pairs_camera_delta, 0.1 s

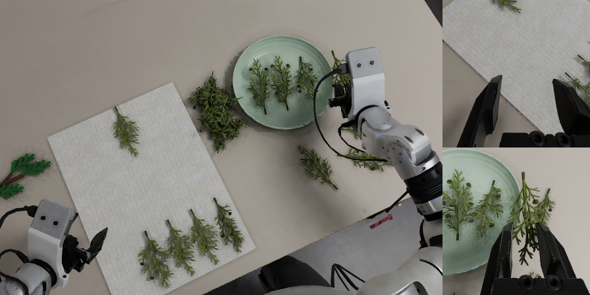R 222 -113 922, -13 -55 82, 98 -21 1, 23. L -217 127 839, 33 -43 84, 90 40 -15, 51. Camera 926, 0 -29 -96

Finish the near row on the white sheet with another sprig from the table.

R: position x=-25 y=+14 z=-8 rotation rx=-1.4 ry=-1.6 rz=-11.0 grip=-23 | L: position x=+29 y=-18 z=+1 rotation rx=+0.0 ry=+3.0 rz=+10.0 grip=+1
